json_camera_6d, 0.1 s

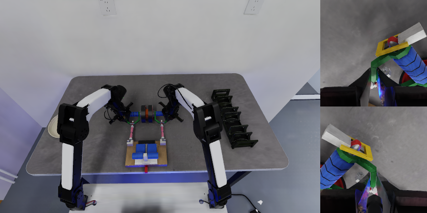R 42 80 926, -19 66 73, 69 62 -37, 8. L -195 86 921, 21 66 72, 65 -65 40, 8. Camera 815, 0 -64 -76
{"right": {"position": [0.042, 0.080, 0.926], "rotation": [0.696, -0.431, 0.574, 0.691, 0.619, -0.373], "gripper": 0.008}, "left": {"position": [-0.195, 0.086, 0.921], "rotation": [-0.733, -0.384, 0.562, 0.647, -0.648, 0.402], "gripper": 0.008}}

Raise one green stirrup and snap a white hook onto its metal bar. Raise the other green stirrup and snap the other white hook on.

{"right": {"position": [0.039, 0.085, 0.932], "rotation": [0.700, -0.507, 0.503, 0.683, 0.680, -0.267], "gripper": 0.000}, "left": {"position": [-0.196, 0.091, 0.927], "rotation": [-0.740, -0.464, 0.486, 0.643, -0.701, 0.309], "gripper": 0.000}}
